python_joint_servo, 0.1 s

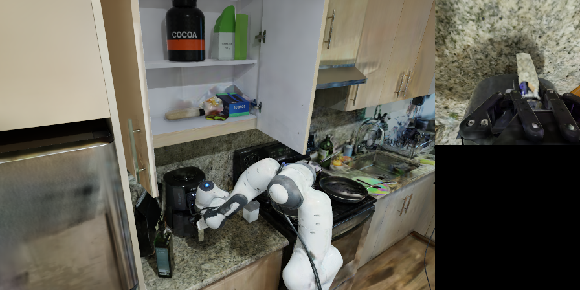R joints 5 7 17 -130 -25 154 43, 565 215 128, 33 -2 -94, 5 100 -1, 32. Camera -436 609 1047, 83 -41 -38, -45 -89 0
arm.servo_j([0.092, 0.131, 0.288, -2.272, -0.441, 2.694, 0.754])
arm.gripper.move(0.032)

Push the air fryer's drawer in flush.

arm.servo_j([0.037, 0.139, 0.304, -2.272, -0.343, 2.740, 0.524])
arm.gripper.move(0.000)
